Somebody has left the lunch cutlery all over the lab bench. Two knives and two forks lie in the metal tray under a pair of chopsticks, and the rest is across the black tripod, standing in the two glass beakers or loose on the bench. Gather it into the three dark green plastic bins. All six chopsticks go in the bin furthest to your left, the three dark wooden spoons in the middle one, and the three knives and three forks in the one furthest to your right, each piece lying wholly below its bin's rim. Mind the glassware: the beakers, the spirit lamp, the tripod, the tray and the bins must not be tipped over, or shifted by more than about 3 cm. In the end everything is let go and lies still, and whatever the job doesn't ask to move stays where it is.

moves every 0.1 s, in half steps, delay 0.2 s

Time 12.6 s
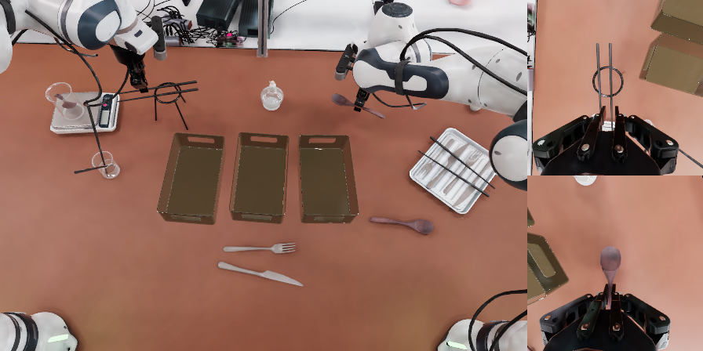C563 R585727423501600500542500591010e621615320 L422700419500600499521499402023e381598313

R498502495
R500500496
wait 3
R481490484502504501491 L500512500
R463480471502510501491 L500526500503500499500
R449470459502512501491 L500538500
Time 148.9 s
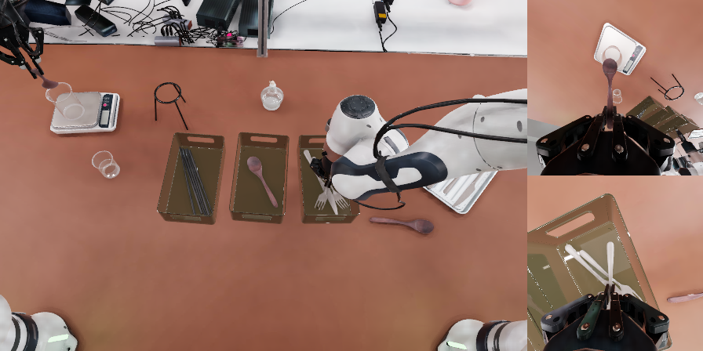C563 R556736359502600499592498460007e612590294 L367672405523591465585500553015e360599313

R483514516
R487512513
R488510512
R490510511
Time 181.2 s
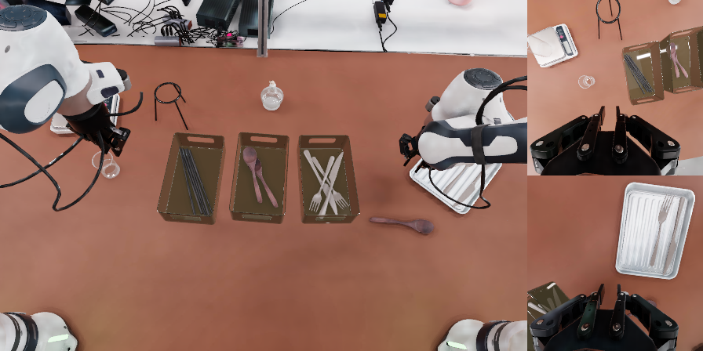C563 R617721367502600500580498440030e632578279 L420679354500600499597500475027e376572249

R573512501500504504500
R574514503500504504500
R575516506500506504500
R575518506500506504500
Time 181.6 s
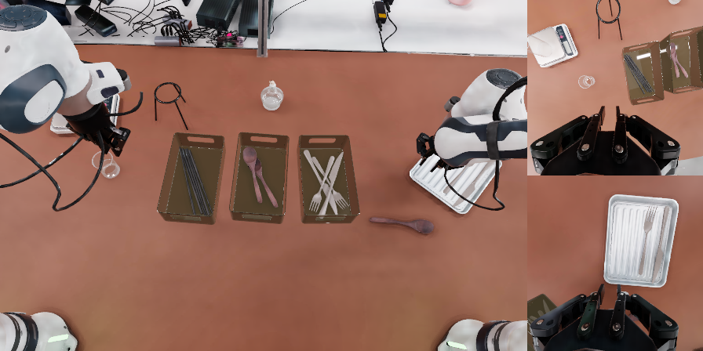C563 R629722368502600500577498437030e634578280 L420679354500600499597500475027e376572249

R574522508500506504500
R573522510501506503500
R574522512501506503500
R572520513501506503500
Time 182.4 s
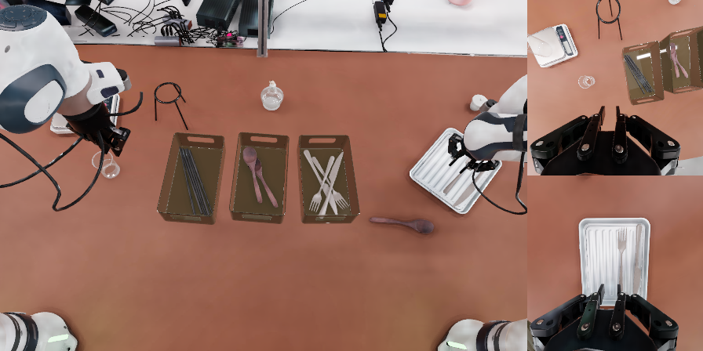C563 R650725369502600500572498430030e639579283 L420679354500600499597500475027e376572249

R535514515
R530514515498500504500
R524512514499500502500
R522512513
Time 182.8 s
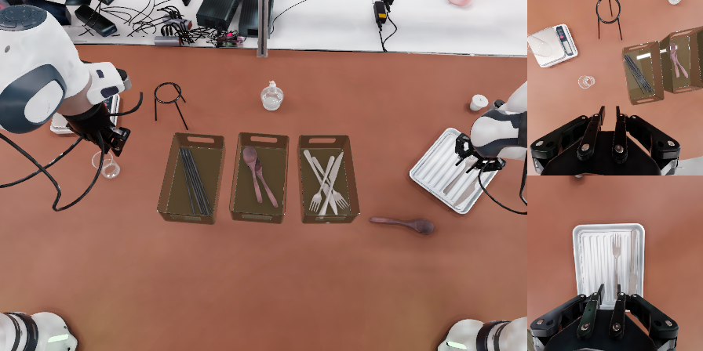C563 R655726370502600500571499429030e640580284 L420679354500600499597500475027e376572249

R520512510498500504500
R522512511
R522510509500500504500
R516510508
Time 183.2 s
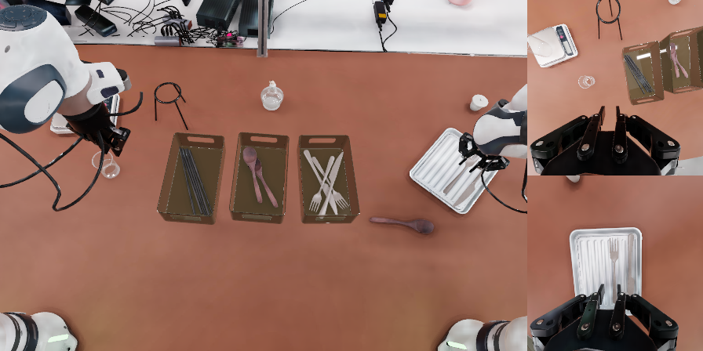C563 R658726370502600500570498428030e641580286 L420679354500600499597500475027e376572249

R510508507
R505508507
R503508508
R503508508
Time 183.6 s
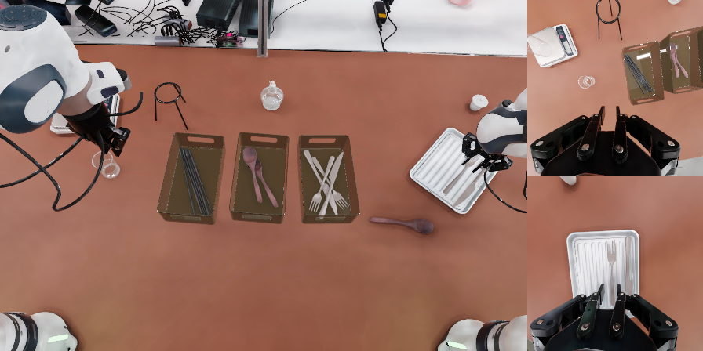C563 R660727370502600500569499428030e641580286 L420679354500600499597500475027e376572249

R503508508
R503508508
R502506505
R498504504
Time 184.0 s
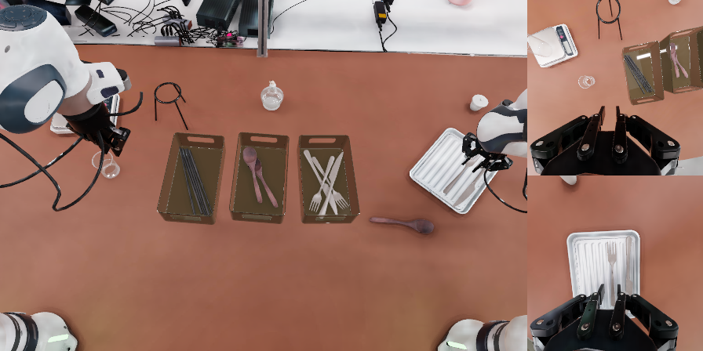C563 R660727371501600500570499428030e641581287 L420679354500600499597500475027e376572249

R496502503
R495500502
R495500502
R495498502
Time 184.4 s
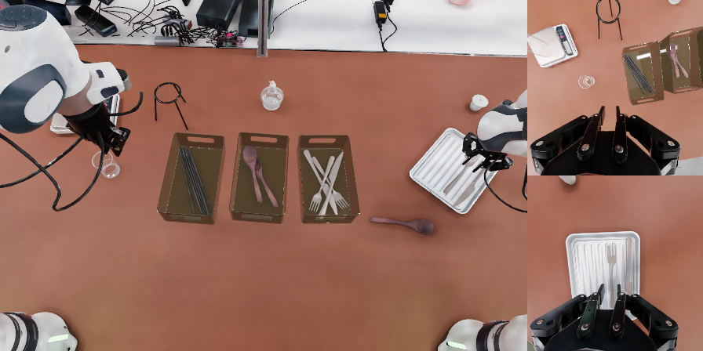C563 R661728371501600500570499429030e642581288 L420679354500600499597500475027e376572249

R495498502
R495500502
R494500499
R494500499
R494500499
R494500499
R494500499
R496500500
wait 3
R502516501
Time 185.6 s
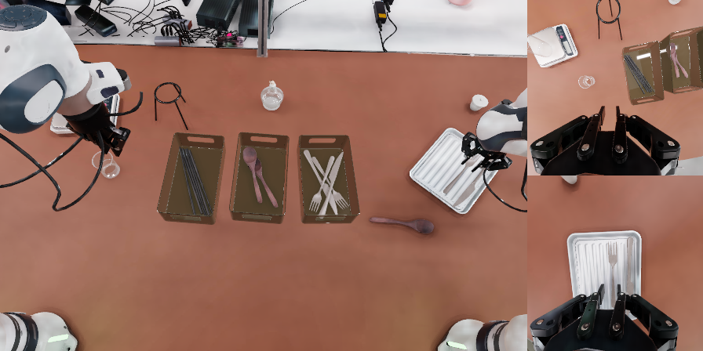C563 R660728371500600500570500429030e642582288 L420679354500600499597500475027e376572249

R505532503503498499500
R504546504
R505552503
R504548502
R502540501
R500530504
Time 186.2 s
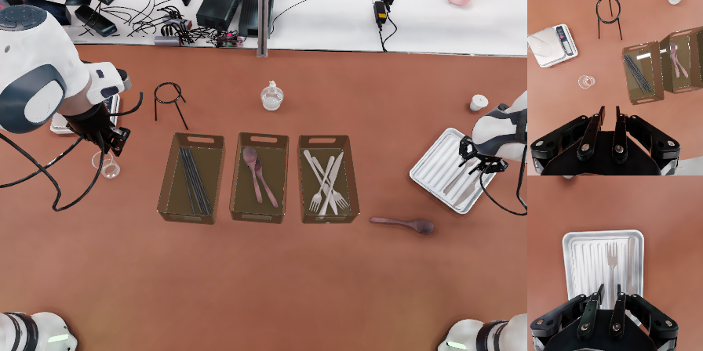C563 R661735372501600501571500429030e642584292 L420679354500600499597500475027e376572249

R502522505
R501518507
R501516507
R502514505
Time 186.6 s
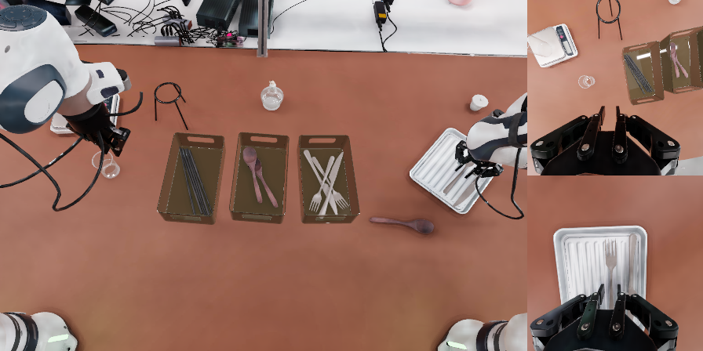C563 R661739371501600501571500429030e643586295 L420679353500600499597500475027e376572249

R502514505
R502512505
R500510504
R500508504
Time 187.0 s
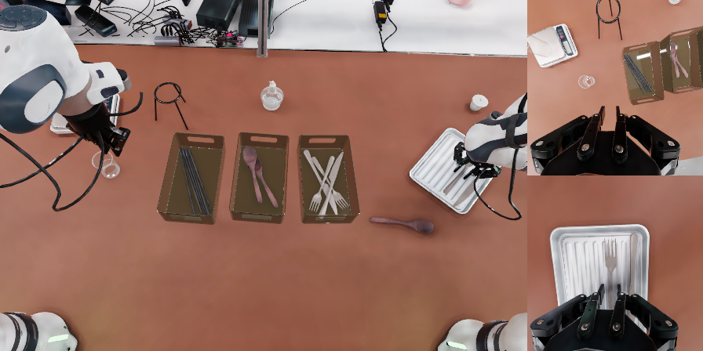C563 R661741372501600501571500429030e643587297 L420679353500600499597500475027e376572249

R500508504
R500506504501500498471
R500506504501500498471
R501506503501500498474
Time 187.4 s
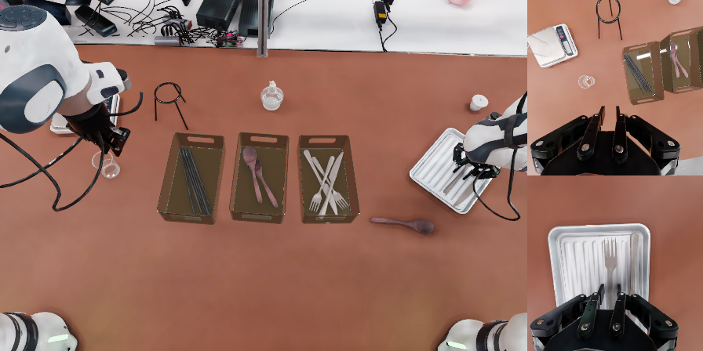C563 R661742372501600501571500429027e643588297 L420679353500600499597500475027e376572249

R504508500500500500484
R505508498500500500492
R505508498500500500493
R505508498499500497493
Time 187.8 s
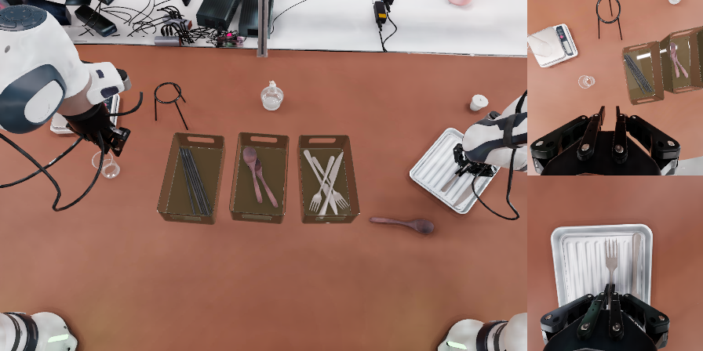C563 R660741372500600501571501429007e643588297 L420679353500600499597500475027e376572249

R505508498
R505508498
R505508498
R505508498
R503474490496500498493
R501442480493500501493
R502412483494500499493
R503384490
R500398491
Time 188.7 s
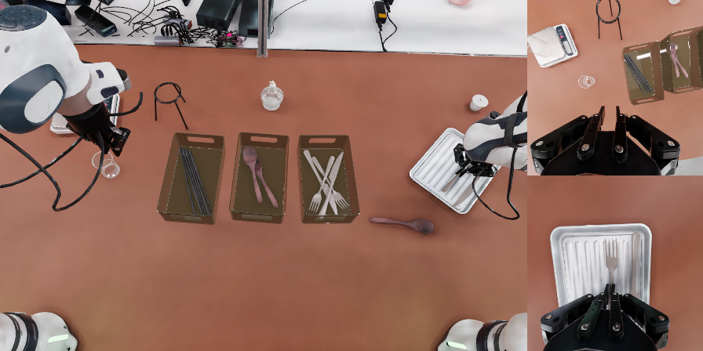C563 R661739372500600500571500429007e643586295 L420679353500600499597500475027e376572249

R497426487
R496458485
R496478480
R497486479
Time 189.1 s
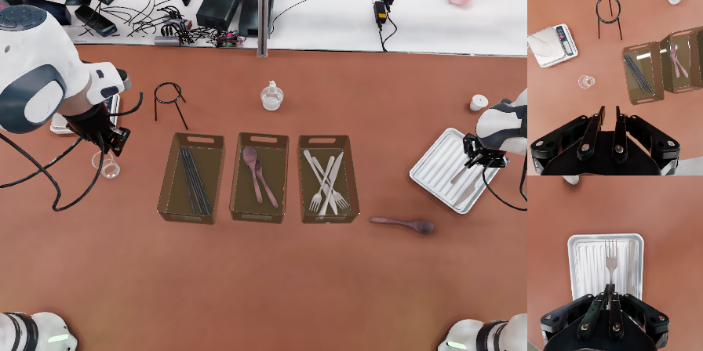C563 R661728373500600501571501430007e642582289 L420679353500600499597500475027e376572249

R496486480
R498484481
R498484481
R498484481
R498484481
R498484481
R497484483
R497486487
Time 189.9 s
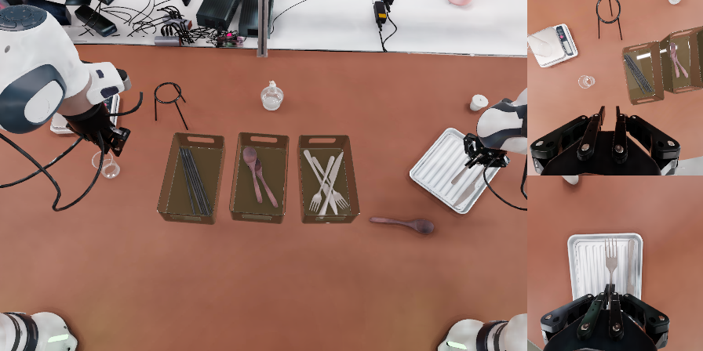C563 R661728372500600499571499430007e642582288 L420679353500600499597500475027e376572249

R497488492
R498494495
hold
hold
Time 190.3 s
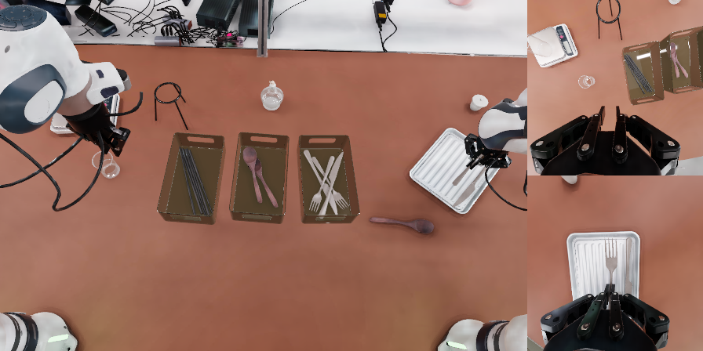C563 R661726371501600499571499429007e642581287 L420679353500600499597500475027e376572249

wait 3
R478496500502498501493
R454494498502496501493
R433490496502494501493
R420486494502492501493
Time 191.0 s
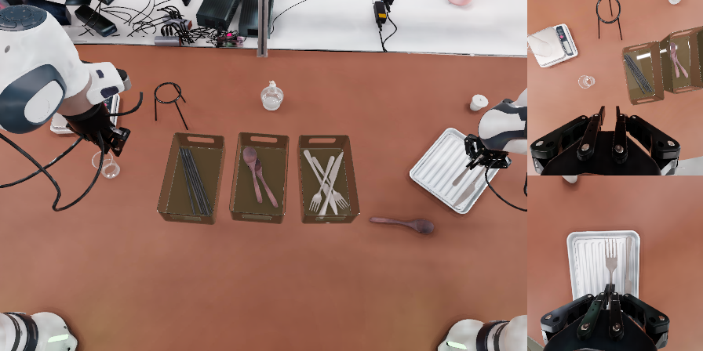C563 R659726370501600499571499430007e641580286 L420679353500600499597500475027e376572249

R416484494502492501493
R419484493502492501493
R421484492502492501493
R422484491500492500493
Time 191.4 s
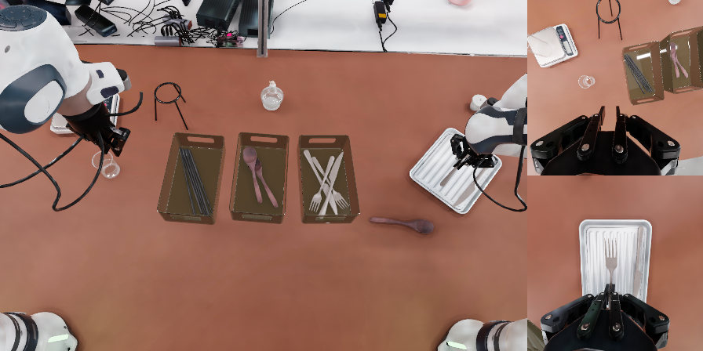C563 R647725370501600499574499433007e638579284 L420679353500600499597500475027e376572249

R422484491500494500493
R422484491500494500493
R422486491500494500493
R422486491500492500493
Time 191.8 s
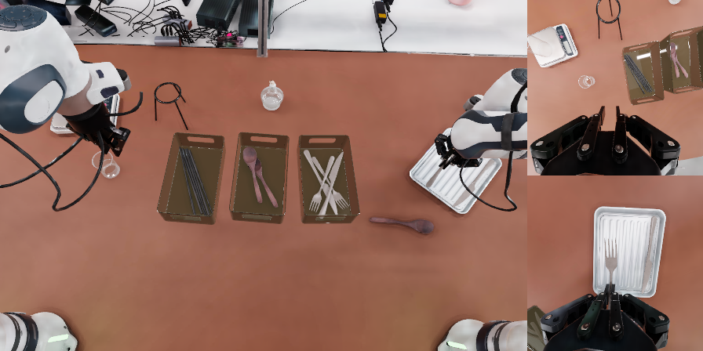C563 R635723369501600499577499436007e635578281 L420679353500600499597500475027e376572249

R423486493500492500493
R423486493500492500493
R423486493499494502493
R423484493499494502493
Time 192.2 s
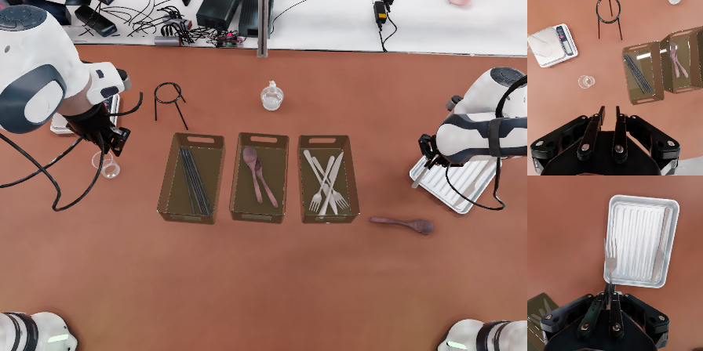C563 R623721368501600499579499439007e633577279 L420679353500600499597500475027e376572249

R422484495499494502493
R421484497502492501493
R420484500502492501493
R420484500500492500493
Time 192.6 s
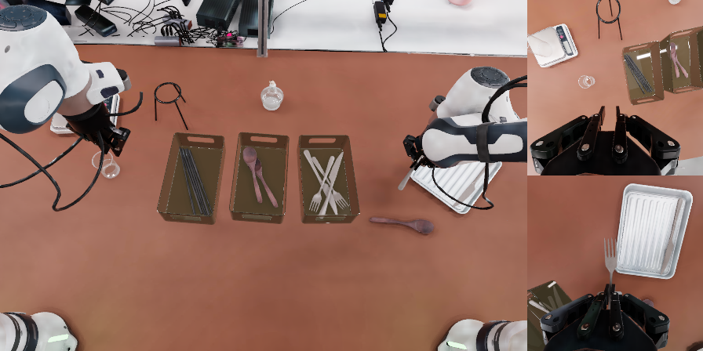C563 R612719366501600500581499442007e631577277 L420679353500600499597500475027e376572249

R419484502500494500493
R418484504499494502493
R418486504499492502493
R418486504499492502493
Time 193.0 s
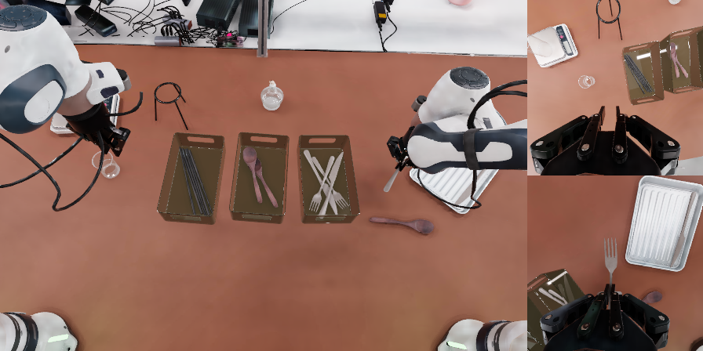C563 R601717364501600500583499445007e629577276 L420679353500600499597500475027e376572249

R417490506499492502493
R414492507498494499493
R414496507498494499493
R411500508497494501493
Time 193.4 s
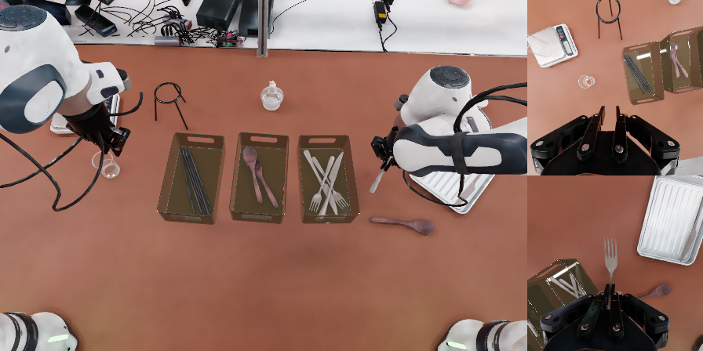C563 R589715363501600501586500448007e627577276 L420679353500600499597500475027e376572249

R411506509497492501493
R411510509497492501493
R410514511497492501493
R408514510497492501493
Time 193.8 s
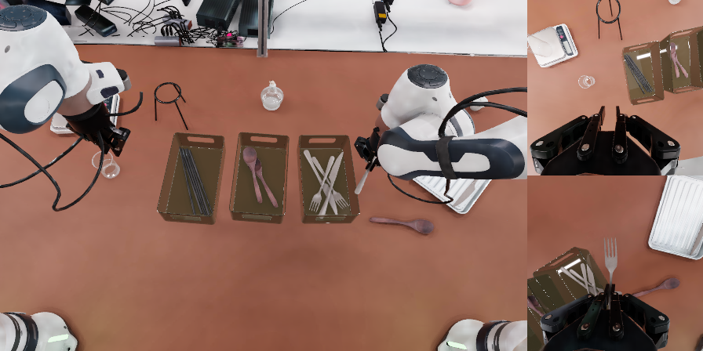C563 R578713362501600501588500452007e624577276 L420679353500600499597500475027e376572249

R408514510497494501493
R406512509497494501493
R406516509497494501493
R406518509497492501493
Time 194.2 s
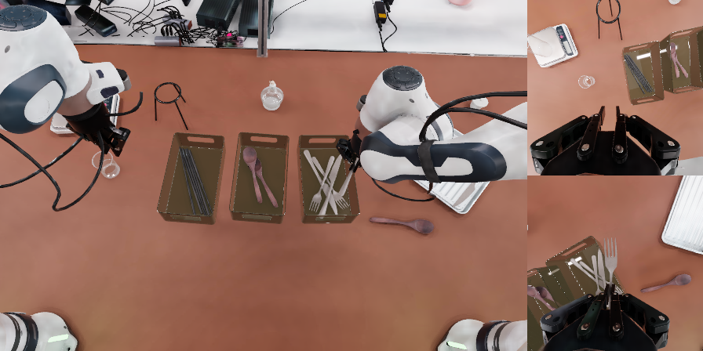C563 R566713361501600502589500455007e621579279 L420679353500600499597500475027e376572249

R415536509496494500493
R423550511495494502493
R443570512
R457582515
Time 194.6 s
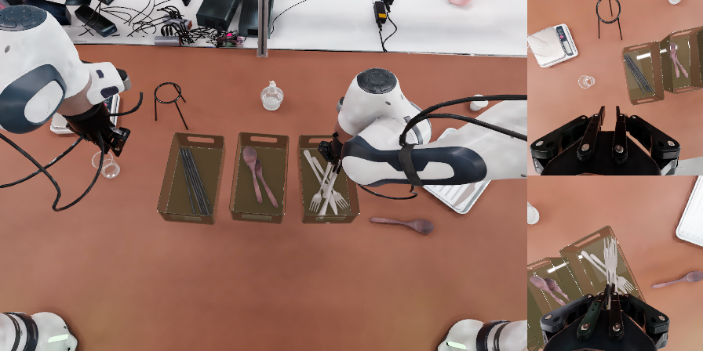C563 R556715360502600502591499458007e617581282 L420679353500600499597500475027e376572249

R469568518
R472566520
R475558519
R477554520
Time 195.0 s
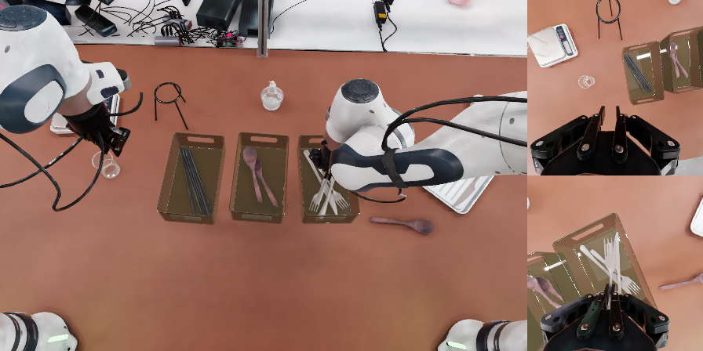C563 R553724359502600499591498459007e614585287 L420679353500600499597500475027e376572249

R480548519
R480544519
R480538519
R480536517
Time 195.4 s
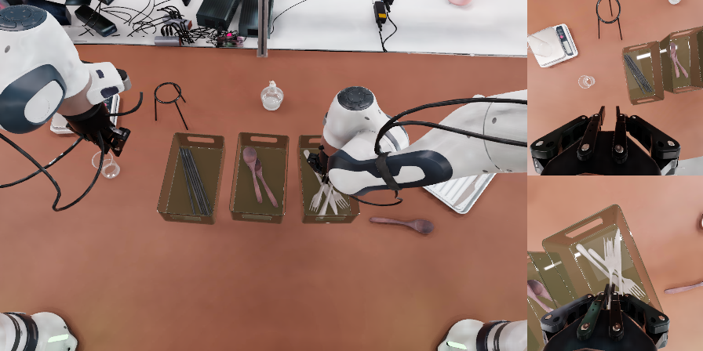C563 R553729359502600499591498460007e612587290 L420679353500600499597500475027e376572249

R480534517
R480534517
R480534517
R480530517
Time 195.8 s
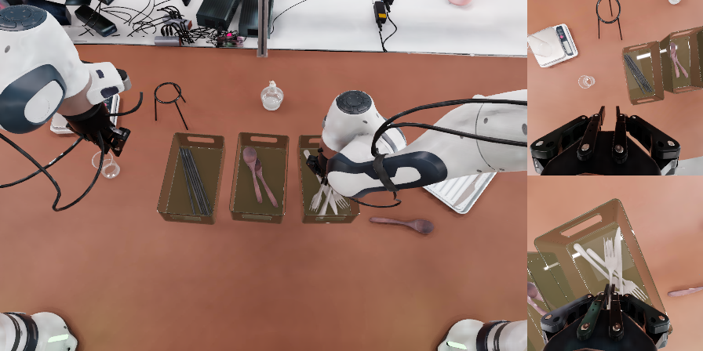C563 R553732359502600499591498460007e611589292 L420679353500600499597500475027e376572249

R480524517
R480520517
R482516518
R483516516
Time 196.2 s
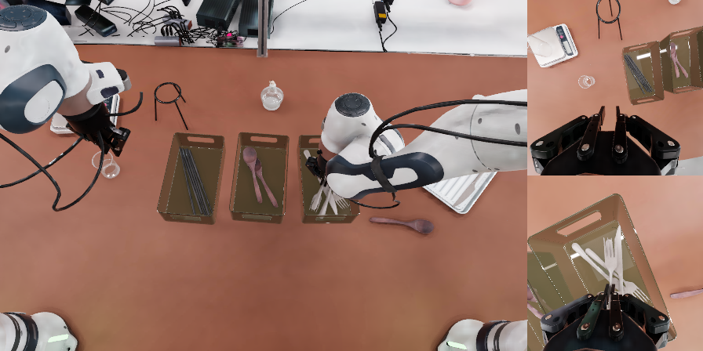C563 R553734359502600499591498460007e611590293 L420679353500600499597500475027e376572249

R485516513
R488514512
R488512510
R488510510
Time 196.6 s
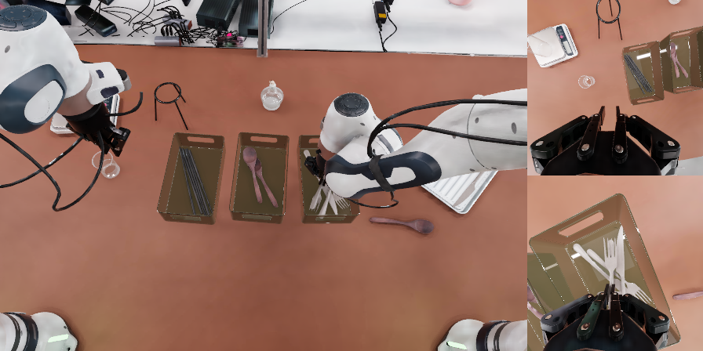C563 R552735360502600499591498459007e610590294 L420679353500600499597500475027e376572249

R488510510
R489510508
R489510508
R491510509
R491510509
R491510509
R489510508
R489510508
R492510507
R492508507
R493506505
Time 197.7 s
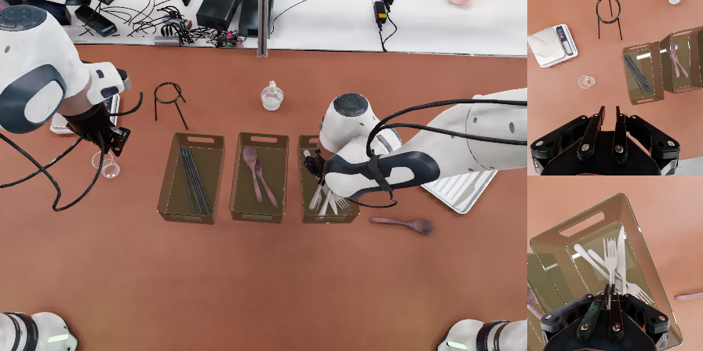C563 R552735361501600500591499459007e610591294 L420679354500600500597500475027e376572249

R493506505
R493506505
R493506505
R493506505
R494506504
R496504503
R497502501
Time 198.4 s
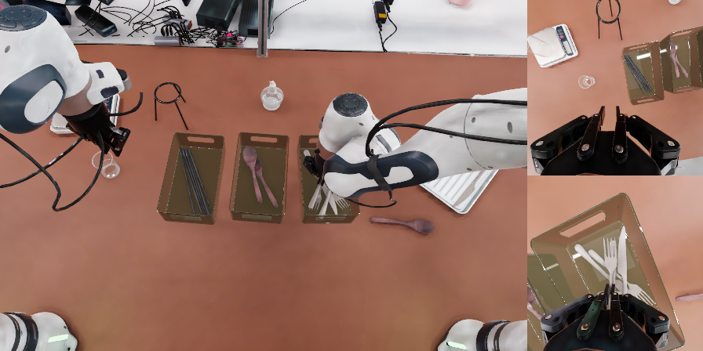C563 R551735361501600500591499459007e610591295 L420679354500600500597500475027e376572249

hold
hold
R497500501500500500515
R500500500500500500515
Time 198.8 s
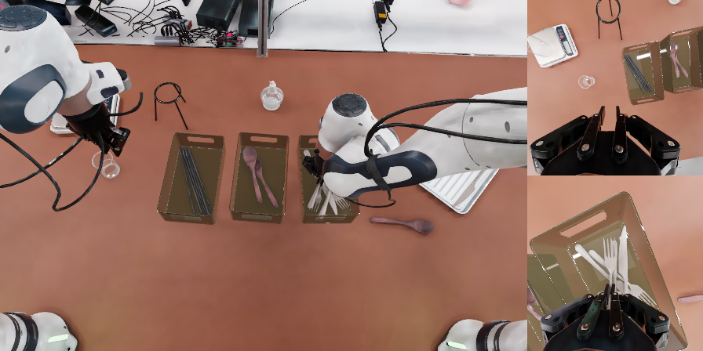C563 R551736362501600500591499459007e609592295 L420679354500600500597500475027e376572249

R500500500500500500514
R500502500500500500505
hold
hold
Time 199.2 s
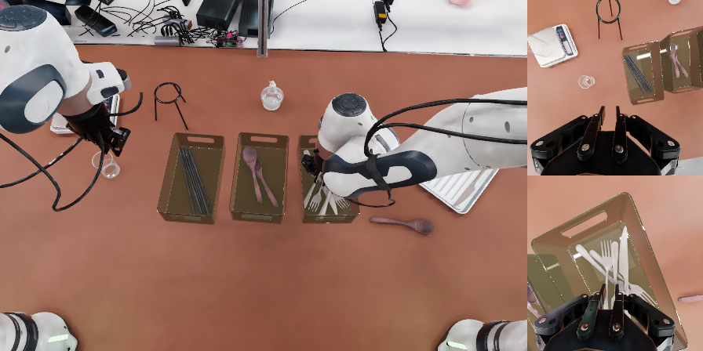C563 R550736362501600500591499459022e609592295 L420679354500600500597500475027e376572249

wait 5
R500476500
R500452500
R501430498
R506412492
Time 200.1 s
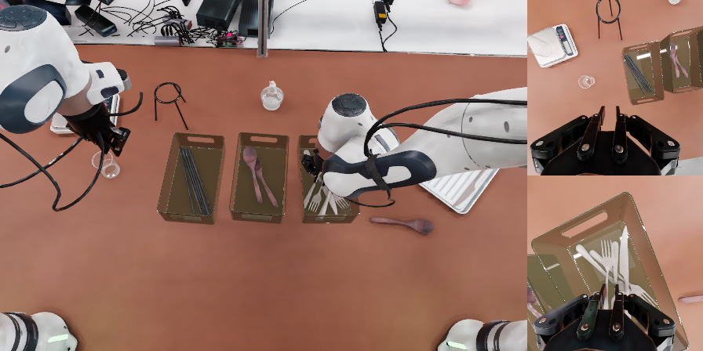C563 R550735363500600501591500459022e610591294 L420679354500600500597500475027e376572249

R516404486
R522404482
R542420478496502500500
R561438476496504500500
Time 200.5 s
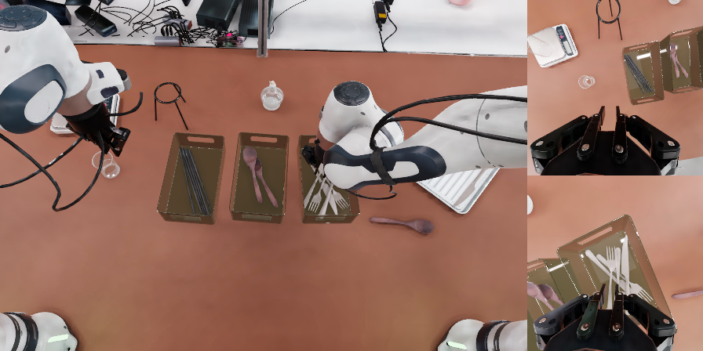C563 R550724365501600502591500459022e612588291 L420679354500600500597500475027e376572249

R579460475493504501500
R591476474493504501500
R596484474493504501500
R596488474495504502500
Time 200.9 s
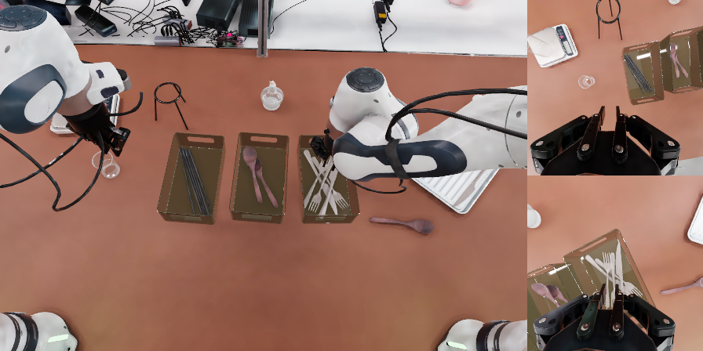C563 R557718366501600502590500456022e616584286 L420679354500600500597500475027e376572249

R593488475496504503500
R589488477496504503500
R587486478498504504500
R585488477
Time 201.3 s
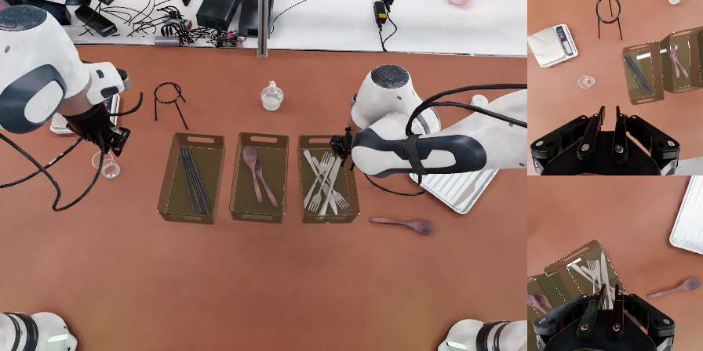C563 R570718366502600501588498452022e620581284 L420679354500600500597500475027e376572249

R584490479500504504500
R585490477
R584492479500504504500
R584494479498504504500
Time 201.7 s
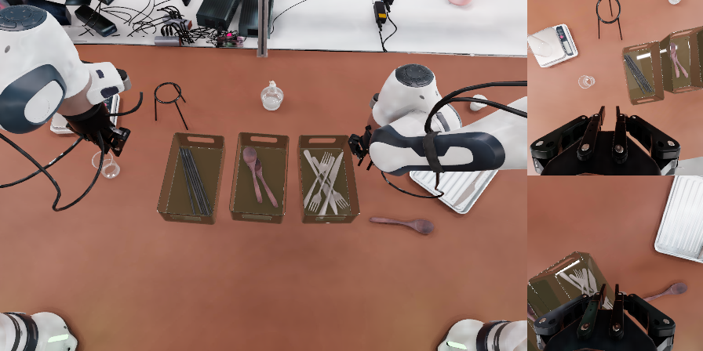C563 R582718366503600501586498450022e623580282 L420679354500600500597500475027e376572249

R584496479498504504500
R581498480500504504500
R580500482500504504500
R580500479500504504500
